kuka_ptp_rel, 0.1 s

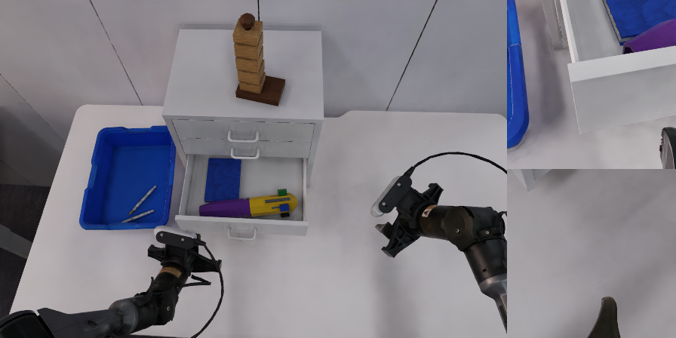R joints 5 68 -55 12 55 -52, 280 -244 264, 38 25 -89, 76 -64 15, 57. L joints -43 82 -12 -46 -35 20, 264 180 147, 78 -17 -60, -21 -98 1, 0. Camera 1 7 1014, 46 4 -89, 2 -100 -4

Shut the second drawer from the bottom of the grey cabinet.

R: GRIP(58.4)
L: PTP_REL {A1 -0.09, A2 -0.09, A3 0.01, A4 -0.18, A5 0.05, A6 0.09}
